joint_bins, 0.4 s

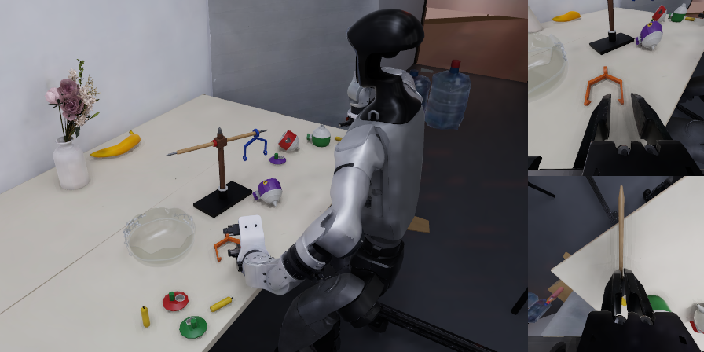R joints -43 -79 42 45 -71 -80 21, 186 -381 36, -6 -4 -100, 51 86 -6, 4. L joints 21 72 -24 14 -55 -39 -40, 195 238 44, 64 -64 -42, -71 -70 -2, 27. Camera -264 889 718, 46 -72 -52, -84 -54 0

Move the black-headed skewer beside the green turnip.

154 124 129 113 255 182 237 0 128 128 128 128 128 128 128 82
